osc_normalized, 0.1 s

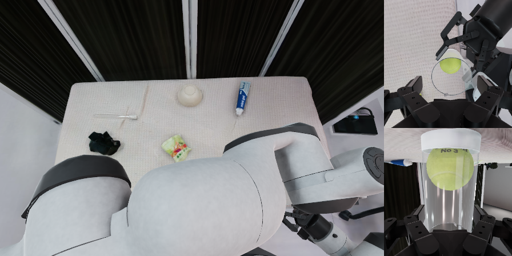R 271 -307 103, 64 77 1, -77 64 0, 71. L 283 -306 185, -2 0 -100, -100 -1 2, 85. Camera 181 11 858, 38 3 -92, 10 -100 1

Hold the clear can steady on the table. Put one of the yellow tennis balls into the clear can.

[0.000, 0.000, 0.000, 0.000, 0.000, 0.000, 0.25, 0.052, 0.053, 0.025, 0.000, 0.000, 0.000, -1.00]
